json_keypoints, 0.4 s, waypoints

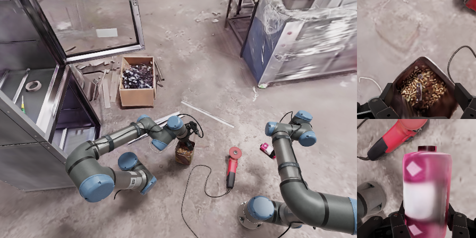R 331 -418 212, -32 15 -93, 85 -39 -36, 54. L 245 88 192, 21 -21 -95, -71 -71 0, 88. Camera -365 -62 1357, 54 19 -82, 33 -94 0
{"right": {"points": [369.6, -435.6, 324.0, 299.7, -403.0, 225.0, 362.2, -432.0, 198.8]}, "left": {"points": [219.6, 114.1, 306.0, 206.9, 50.2, 191.8, 282.9, 126.4, 191.4]}}

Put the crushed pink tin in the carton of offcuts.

{"right": {"points": [369.6, -435.6, 323.9, 316.6, -411.1, 217.8, 344.8, -424.1, 205.9]}, "left": {"points": [275.1, 31.3, 341.7, 251.1, -38.0, 232.5, 348.4, 7.8, 235.1]}}
